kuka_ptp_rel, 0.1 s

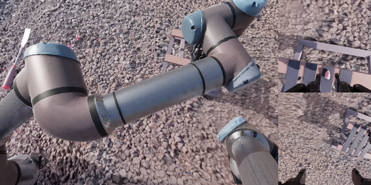R joints 44 -125 110 -94 -70 -42, 380 -539 418, 47 2 -88, -2 100 1, 88. L joints 19 -33 30 -90 -90 -62, 408 -300 173, 3 -6 -100, 15 99 -5, 29. Camera 66 -5 764, 34 -2 -94, -3 -100 1

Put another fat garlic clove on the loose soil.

R: GRIP(87.6)
L: PTP_REL {A1 0.00, A2 -0.03, A3 0.06, A4 -0.04, A5 0.00, A6 0.00}
L: GRIP(37.5)
